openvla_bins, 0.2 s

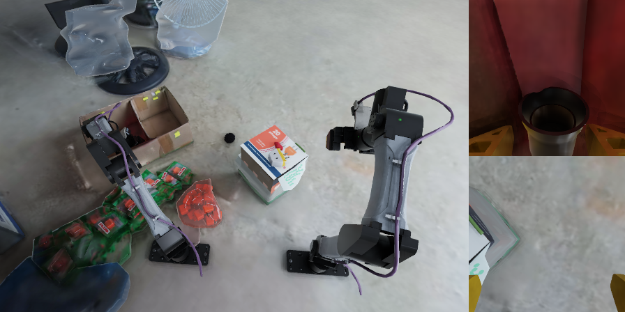R 342 -34 735, 3 11 99, 100 8 -4, 93. L -395 -17 1047, 44 27 86, 73 -66 -17, 48. Camera 894, 0 -56 -83

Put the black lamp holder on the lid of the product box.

128 128 128 128 128 128 255 128 128 128 128 128 128 131
